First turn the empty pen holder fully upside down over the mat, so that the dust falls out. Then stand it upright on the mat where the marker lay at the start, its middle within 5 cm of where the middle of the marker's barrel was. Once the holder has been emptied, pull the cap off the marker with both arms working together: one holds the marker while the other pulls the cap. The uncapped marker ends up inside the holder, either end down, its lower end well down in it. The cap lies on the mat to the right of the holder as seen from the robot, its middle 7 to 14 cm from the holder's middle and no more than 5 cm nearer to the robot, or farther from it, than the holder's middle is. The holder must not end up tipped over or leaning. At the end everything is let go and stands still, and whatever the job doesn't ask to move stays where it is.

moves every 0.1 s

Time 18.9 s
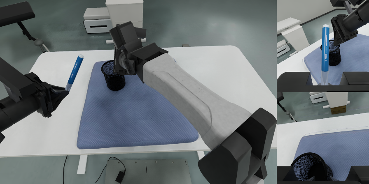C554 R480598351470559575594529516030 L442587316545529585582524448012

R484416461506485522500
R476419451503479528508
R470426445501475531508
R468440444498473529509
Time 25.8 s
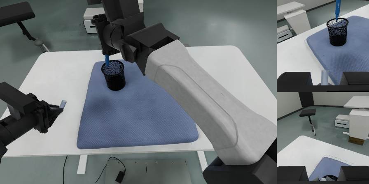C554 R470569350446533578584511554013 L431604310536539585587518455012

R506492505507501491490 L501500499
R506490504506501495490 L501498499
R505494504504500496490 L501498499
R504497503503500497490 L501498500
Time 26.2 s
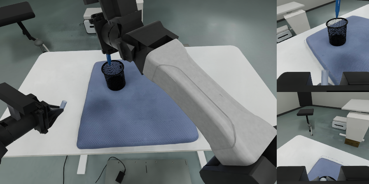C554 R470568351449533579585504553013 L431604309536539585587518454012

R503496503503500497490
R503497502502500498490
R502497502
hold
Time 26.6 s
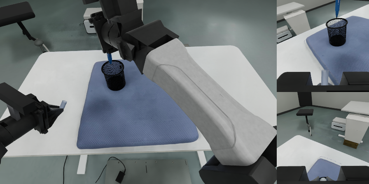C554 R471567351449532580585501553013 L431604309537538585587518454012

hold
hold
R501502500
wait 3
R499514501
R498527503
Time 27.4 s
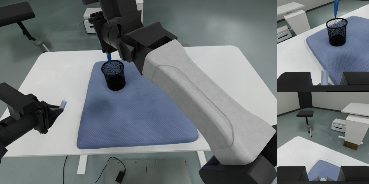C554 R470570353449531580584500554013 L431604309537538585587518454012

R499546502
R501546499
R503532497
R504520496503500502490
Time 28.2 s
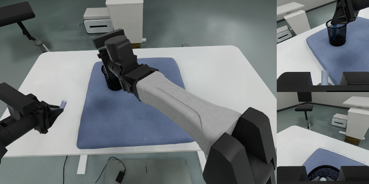C554 R468596355449532580584500554013 L431604309537538585587518454012

R504495494
R504495494
R504495494500500500528
R504495494500500500528
R503494495500500500524
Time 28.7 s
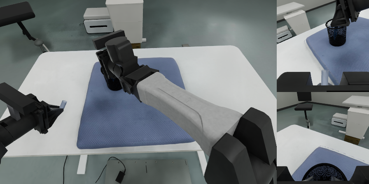C554 R469597355450533580585500553039 L431604309537538585587518454012

R502492497
R501492498
R501493498
R500493499
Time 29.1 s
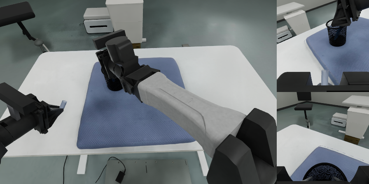C554 R469596354450533580585500553040 L431604309537538585587518454012

R499494499
R499476500
R499458500
R509428499503502503500 L508501505495497498490
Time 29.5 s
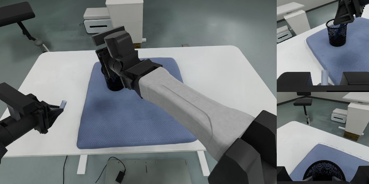C554 R471592352451538578585500553040 L432604309537539585587518454012

R519412497505504505500 L517503510489495495490
R547426489503510503500 L531504517481489492490
R572437488503516503500 L537505523476484491490
R594455492501519502500 L550505523473475493490
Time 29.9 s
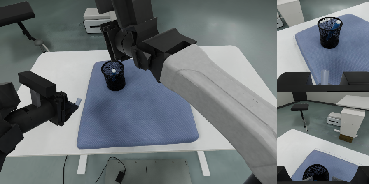C554 R485569346456536582588500547040 L446605313537552577589503455012

R602475496499519500500 L558505522471468496490
R600495497496517499500 L564501518476463500490
R596506495494515498500 L563496517483460504490
R592509490494512498500 L562492516492459506490
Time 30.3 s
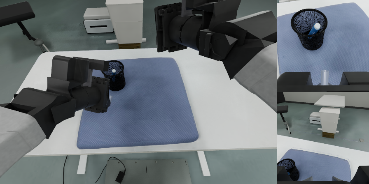C554 R521563344475539589596500527040 L474605315521573565597494476012

R589505485496510499500 L562489519499460508490
R586502476497508499500 L556494534502463507490
R583502470497507499500 L552500549504467505490
R574505465497506499500 L534516561504473503490
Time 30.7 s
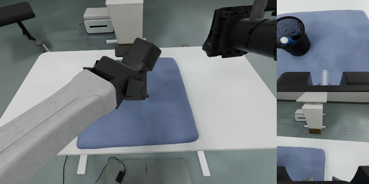C554 R554562335490542590599500511040 L496604326497575566600501504012

R567509464497505500500 L521529564502479502490
R550512468497503500500 L507538550500486502490
R539513473497502500500 L501542540499491501490
R518511486 L494535528499494501490
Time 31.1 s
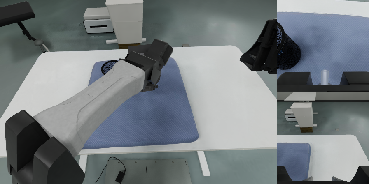C554 R573563322498542591600500502040 L501616340488575565599502517012

R507510496497498500500 L494527523500496501490
R499509504498497501500 L497517514
R500510505498498501500 L499511509
R501509505 L499509506
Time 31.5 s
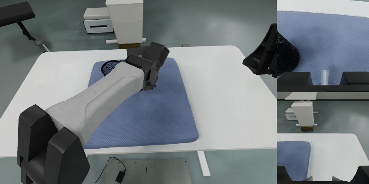C554 R573563321496543590600501504040 L500619343487575565598501518012

R502507505 L499509506
R501505505 L499509506
R501505505 L499509506
R501505505 L498508504500499502518
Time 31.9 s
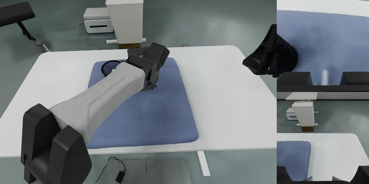C554 R573564321496543590600501505040 L500621344487575565598501519013

R501505504 L497505503500499501518
R501504503 L497501502501499501517
R500502501 L498502501
hold
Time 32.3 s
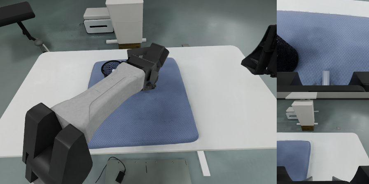C554 R573565322495544590600501505040 L500621345486575565598502520030

hold
hold
hold
L501488494
L502475490
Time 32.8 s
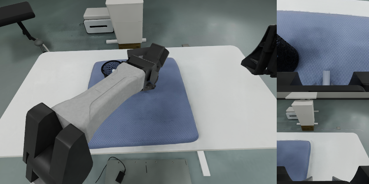C554 R573565322495544590600501505040 L499621344484575564598503520030

L502461479
L505448473502500498500
L507446465503501497500
L510440466507501495500
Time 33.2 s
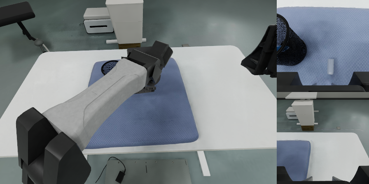C554 R573565322495544590600501505040 L499615336482578560598508519030

L507449477508500494500
L501466484505500496500
L498484488
L497493489
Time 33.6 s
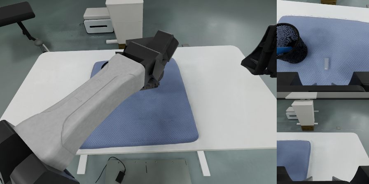C554 R573565322495544590600501505040 L501605334485574565598502520030

L498494489
L498494489
L499492492
L501489494
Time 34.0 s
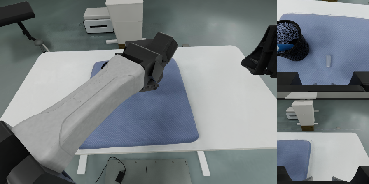C554 R573565322495544590600501505040 L500605332484575564598503520030

L501491496
L501496498
hold
L500504500
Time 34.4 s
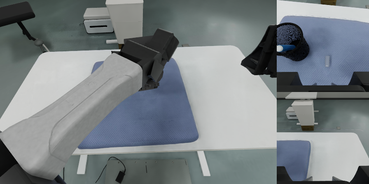C554 R573565322495544590600501505040 L500603331486574565598502519030

L500504500
L500504500
L500503500
L500503500
L500503501
L500503501
L500503500
L500503501
L500502501
L500502501
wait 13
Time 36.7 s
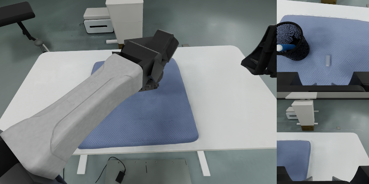C554 R573565322495544590600501505040 L500603331485575565598502519030

done
